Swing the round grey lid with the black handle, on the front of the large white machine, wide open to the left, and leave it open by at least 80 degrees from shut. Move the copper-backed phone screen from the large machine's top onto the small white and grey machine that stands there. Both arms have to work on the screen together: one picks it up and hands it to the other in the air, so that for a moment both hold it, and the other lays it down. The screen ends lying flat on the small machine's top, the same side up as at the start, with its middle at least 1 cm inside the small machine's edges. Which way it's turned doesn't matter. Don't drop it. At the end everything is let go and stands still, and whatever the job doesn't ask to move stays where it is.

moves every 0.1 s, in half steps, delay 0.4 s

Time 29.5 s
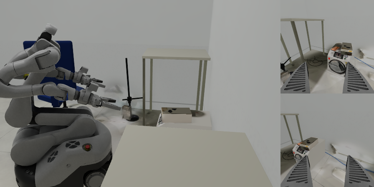C520 R472647609588535531534498406119e310604578 L431653733588538530532500405119e281603668 E500533

B522497490
B522497490
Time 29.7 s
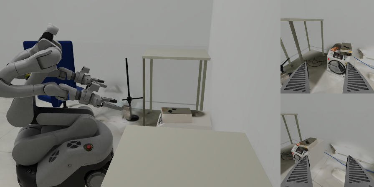C520 R474647609589535530533498405119e312604579 L435653732588538529531500405119e283603669 E500533

B522497490
B522497491
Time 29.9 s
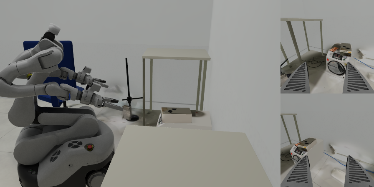C520 R476647608589535529532498405119e314604580 L438653732588538528530500405119e286603671 E500533

B521497491
B521496491
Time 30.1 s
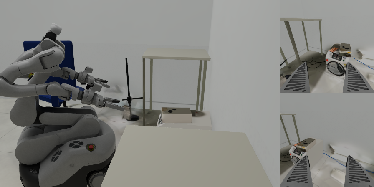C520 R478647607589535528531498405119e316604582 L441653732589538527529500404119e288603672 E500533

B521496490
B522496490
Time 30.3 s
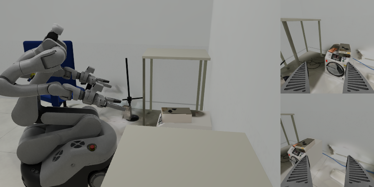C520 R480647607590535527530498405119e317604583 L444653732589538526528500404119e291603673 E500533

B522497490
B522497490
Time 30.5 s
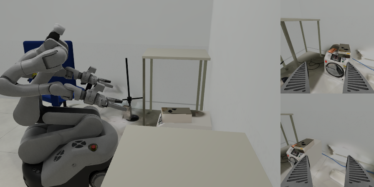C520 R482647606590535526529498404119e319604584 L448653732589538525527500404119e294603675 E500533

B522497491
B522497491
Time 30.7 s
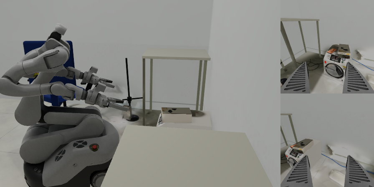C520 R484647606590535525528498404119e321604585 L451653731589538524526500403119e296603676 E500533

B522497490
B521497490
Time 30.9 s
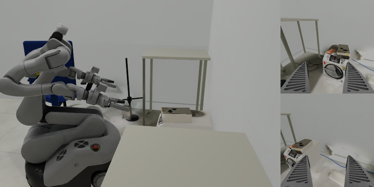C520 R486647605590535524527498404119e323604586 L454653731590538523525500403119e299603677 E500533

B521497490
B521497490
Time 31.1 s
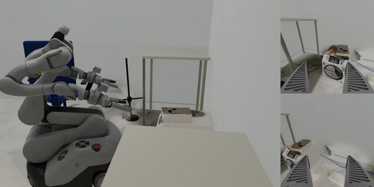C520 R488647604591535524526498403119e324604587 L457653731590538522524500403119e302603678 E500533

B521497491
B522497491
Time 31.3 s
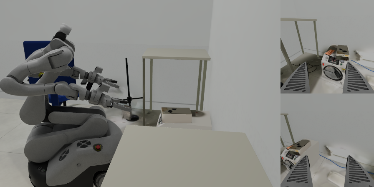C520 R490647604591535523525498403119e326604588 L461653730590538522523500403119e305603680 E500533

B522496490
B522496490
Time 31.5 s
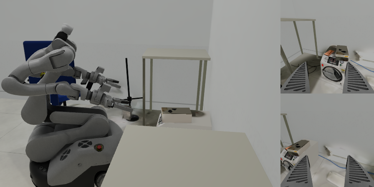C520 R492647603591535522524498403119e328604589 L464653730590538521522500403119e307603681 E500533

B522496490
B522497490
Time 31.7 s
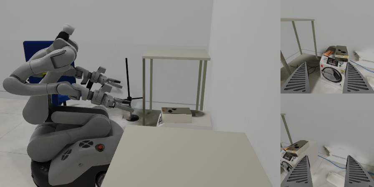C520 R494647602591535521523498403119e330604590 L467653729590538520521500402119e310603682 E500533

B522497491
B522497491
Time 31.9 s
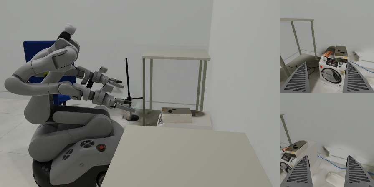C520 R496647601592535520522498402119e332604590 L470653729591538519520500402119e313603683 E500533

B522497491
B522497490
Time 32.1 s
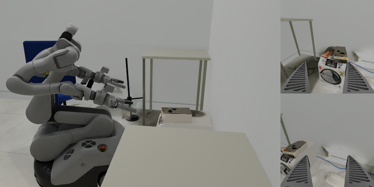C520 R498647600592535519521498402119e334604591 L474653728591538518519500402119e316603684 E500533

B522497490
B521497490
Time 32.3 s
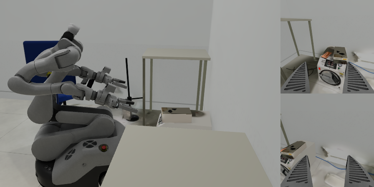C520 R500647600592535518520498402119e335604592 L477653728591538517518500402119e319603685 E500533

B521497490
B521497490
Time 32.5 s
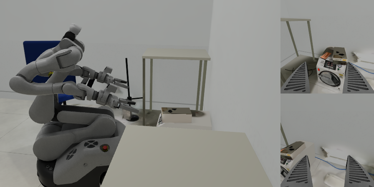C520 R502647599592535517519498402119e337604593 L480653727591538516517500402119e321603686 E500533

B522497490
B522497491
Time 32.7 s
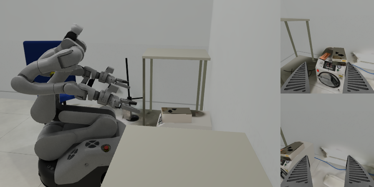C520 R504647598592535516518498402119e339604594 L483653727591538515516500401119e324603687 E500533

B522497491
B522497491
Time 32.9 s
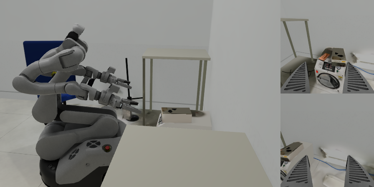C520 R506647597592535515517498401119e341604595 L486653726591538514515500401119e327603688 E500533

B522497490
B522497490
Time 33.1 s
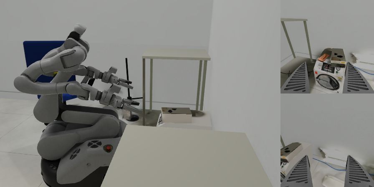C520 R508647596593535514516498401119e343604595 L490653725592538513514500401119e330603689 E500533

B522497490
B522497490
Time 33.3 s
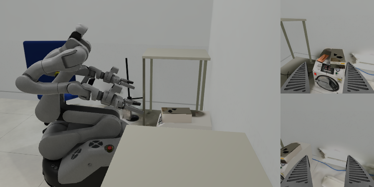C520 R510647596593535513515498401119e345604596 L493653725592538512513500401119e333603690 E500533

B522496491
B522496490
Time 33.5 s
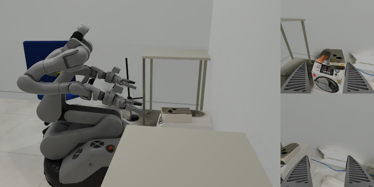C520 R512647595593535512514498401119e347604597 L496653724592538511512500401119e335603691 E500533

B522497490
B522497490
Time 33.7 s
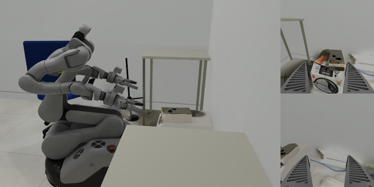C520 R513647594593535511513498401119e349604598 L499653723592538510511500401119e338603692 E500533

B521497490
B521497491
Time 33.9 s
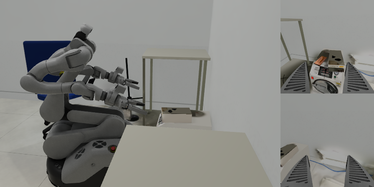C520 R515647593593535511512498401119e351604598 L502653722592538510510500401119e341603693 E500533

B521497491
B517497493
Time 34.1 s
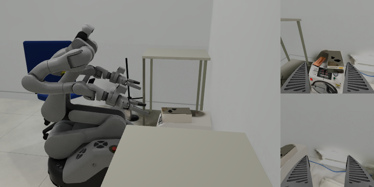C520 R517647592593535510511498401119e353604599 L506653721592538509509500400119e344603693 E500533

B512498496
B507498498
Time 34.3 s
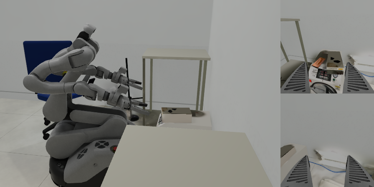C520 R519647591593535509510498401119e354604600 L509653720592538508508500400119e347603694 E500533

hold
hold
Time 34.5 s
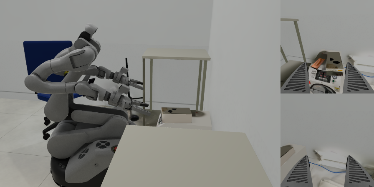C520 R521647590593535508509498400119e356604600 L512653720592538507507500400119e350603695 E500533

hold
hold
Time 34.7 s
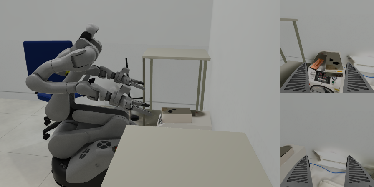C520 R522647589593535507509498400119e358604601 L514653719592538506507500400119e351603695 E500533

L506508498500500502500
L512516499498502504500
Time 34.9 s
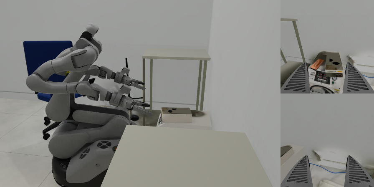C520 R522647589593535507509498400119e358604601 L514653719592538506507500400119e352603695 E500533

L530538496497504510500e525560559
L546552494495506514500e544586578
L563568487495510516492
L575576490495510518492
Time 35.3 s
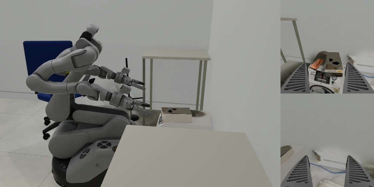C520 R522647589593535507509498400119e358604601 L514654719592539506507500400119e353604696 E500533

L575580490493510520491
L572578496493510520500
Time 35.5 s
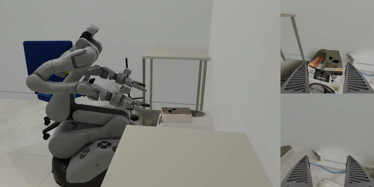C520 R522647589593535507509498400119e358604601 L517659719590543505506498400119e355610700 E500533

L554586501491512522492e607568562
L540590506491512524495
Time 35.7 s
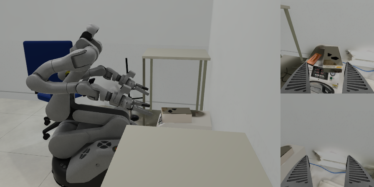C520 R522647589593535507509498400119e358604601 L523667718587549501503497400112e363621707 E500533

L517598513493512526492
L505602516493512526495
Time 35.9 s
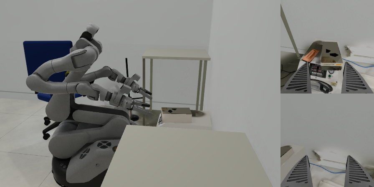C520 R522647589593535507509498400119e358604601 L529676717583556497500494400107e373631712 E500533

L497608522491512528492
L495608524491512528495
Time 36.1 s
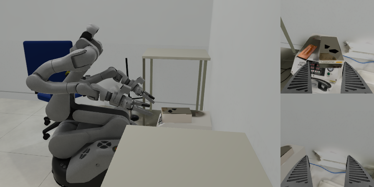C520 R522647589593535507508498400119e358604601 L533685717578562491497490401101e383637718 E500533

L495606526491512528492
L495606526491512528495
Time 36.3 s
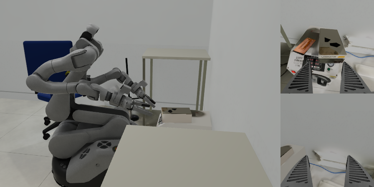C520 R522647589593535507508498400119e358604601 L534696718572568486493487401096e391640723 E500533

L497606526493512528491
L497606524493512528495
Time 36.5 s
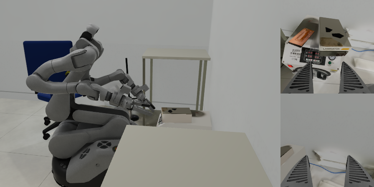C520 R522647589593535507508498400119e358604601 L532707719564575480491482402090e397641729 E500533

L501588524493512524494
L503572524495510520500
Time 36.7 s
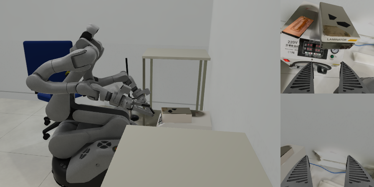C520 R522647589593535507508498400119e358604601 L531718721555580475489477403085e403641736 E500533

L507546520497506512500
L507528516498502508500
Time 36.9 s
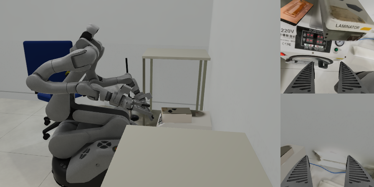C520 R522647589593535507508498400119e358604601 L529730722545584470487473405079e411640741 E500533

L506512508
L506500502
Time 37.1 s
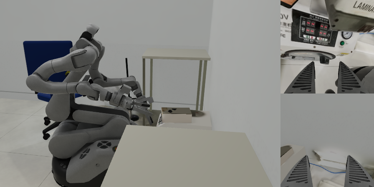C520 R522647589593535507508498400119e358604601 L528739724537587466486469406075e419639746 E500533

L506496500
L504498498
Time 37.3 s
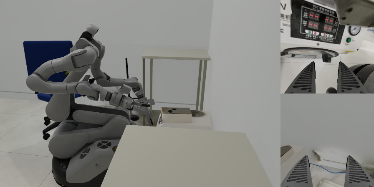C520 R522647589593535507508498400119e358604601 L528743725533588464485468407074e425637748 E500533

hold
hold
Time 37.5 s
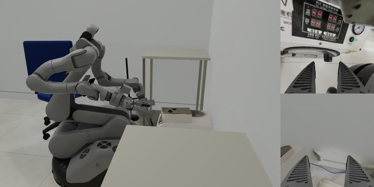C520 R522647589593535507508498400119e358604601 L528744726532588464486467407074e426637748 E500533

hold
hold
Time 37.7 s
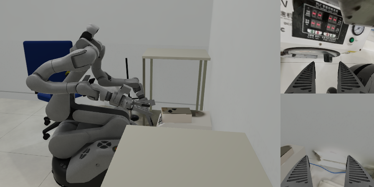C520 R522647589593535507508498400119e358604601 L529744726532588464486467407074e427637748 E500533

hold
L502508498500500500495
L504514494500502500495
L511526489500502500493
L515536487500502498493
L515538489502500498493
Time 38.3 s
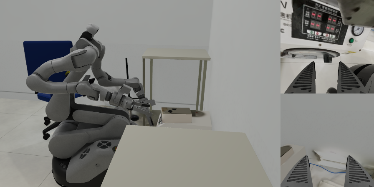C520 R522647589593535507508498400119e358604601 L529744726532588464486467407073e427637748 E500533

L515536489502500500493
L515530489502500500493
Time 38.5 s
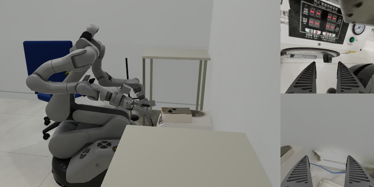C520 R522647589593535507508498400119e358604601 L529746725531588463485466407068e428637748 E500533

L516526493502500498493
L512520495502500498493
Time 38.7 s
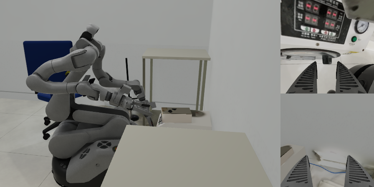C520 R522647589593535507508498400119e358604601 L530750723531587463484466407062e430638747 E500533

L508514498502500500495
L504508500502500500493
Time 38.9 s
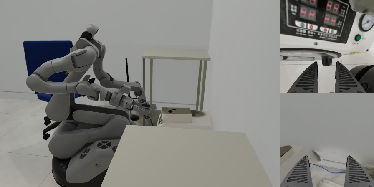C520 R522647589593535507508498400119e358604601 L531753722531588463484466407056e432639746 E500533

L504504502502500500493
L502502504500500500493
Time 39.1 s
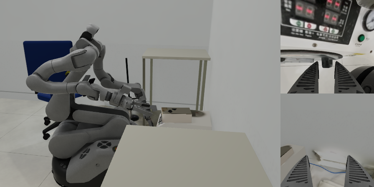C520 R522647589593535507508498400119e358604601 L532755721531588463484467407050e434639745 E500533

L500502504500500500493
L500500504502500500493
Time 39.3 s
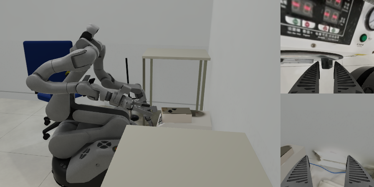C520 R522647589593535507508498400119e358604601 L533756720531588463484467407045e435639744 E500533

L502500504502500498493
L500502502500500500493
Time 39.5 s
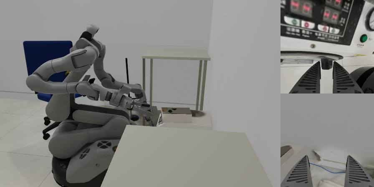C520 R522647589593535507508498400119e358604601 L533757720531588463484466407039e435639744 E500533

L498502500500500500493
L498500498500500500493
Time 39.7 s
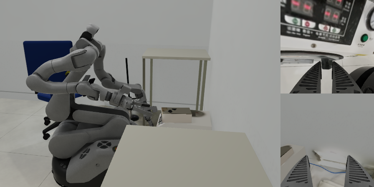C520 R522647589593535507508498400119e358604601 L533757720531588463484466407033e435639744 E500533

L498500498500500500495
L498500498500500500495
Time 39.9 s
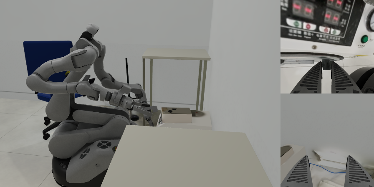C520 R522647589593535507508498400119e358604601 L534757721531588464484467407028e435639744 E500533

L494500500500504502507
L488498501500506502500
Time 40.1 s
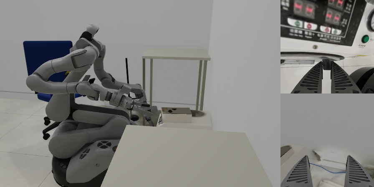C520 R522647589593535507508498400119e358604601 L534757721532588464484467407027e435639744 E500533

L480498505502514502500
L474498507504520502500
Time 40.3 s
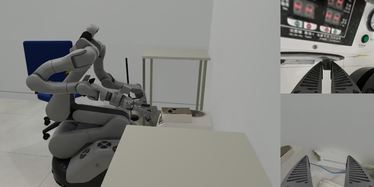C520 R522647589593535507508498400119e358604601 L534757721532588464484468407027e435639744 E500533

L465498512506528502500
L457496516508532502500
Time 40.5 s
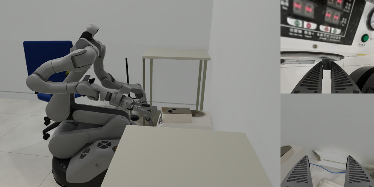C520 R522647589593535507508498400119e358604601 L533757721531588464483468407027e435639745 E500533

L455496524510536503500
L454496528510538501500
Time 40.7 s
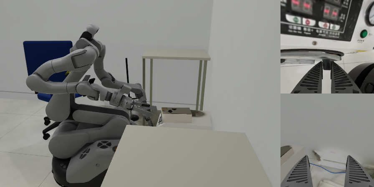C520 R522647589593535507508498400119e358604601 L531757722528589463479469408027e435638746 E500533

L454496532510540501500
L456496534510540501500
